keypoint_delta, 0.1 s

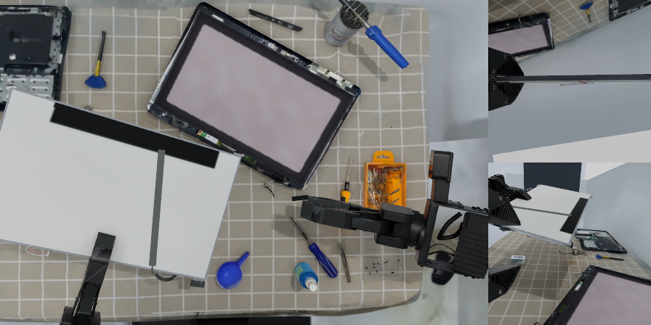R 148 681 -66, -92 34 18, 35 93 6, 51. L -173 645 -114, 26 12 96, 28 -96 5, 7. Camera 870, 6 100 1, 100 -6 0

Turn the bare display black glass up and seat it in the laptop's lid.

R510497500502509507501499507 L508492510499507499502493500
